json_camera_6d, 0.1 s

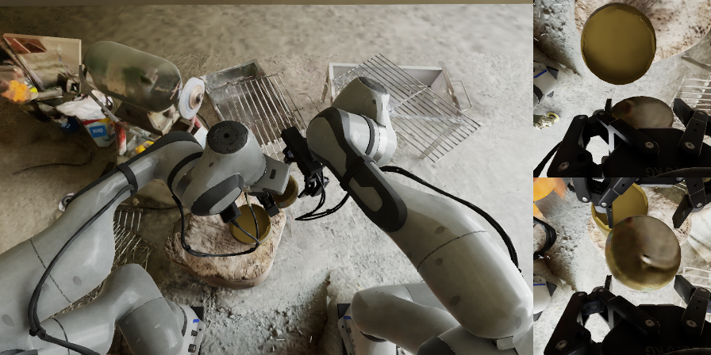R 67 16 866, -43 58 70, -47 -80 38, 88. L -6 48 846, 17 34 92, -47 -79 38, 88. Camera 1158, 1 -50 -87
{"right": {"position": [0.067, 0.016, 0.866], "rotation": [-0.772, 0.169, -0.613, -0.473, -0.797, 0.375], "gripper": 0.088}, "left": {"position": [-0.006, 0.048, 0.846], "rotation": [-0.864, 0.503, -0.024, -0.473, -0.795, 0.380], "gripper": 0.088}}

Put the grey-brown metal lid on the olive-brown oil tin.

{"right": {"position": [0.055, 0.037, 0.849], "rotation": [-0.779, 0.138, -0.611, -0.441, -0.813, 0.379], "gripper": 0.088}, "left": {"position": [-0.006, 0.058, 0.830], "rotation": [-0.877, 0.481, 0.006, -0.443, -0.813, 0.377], "gripper": 0.088}}
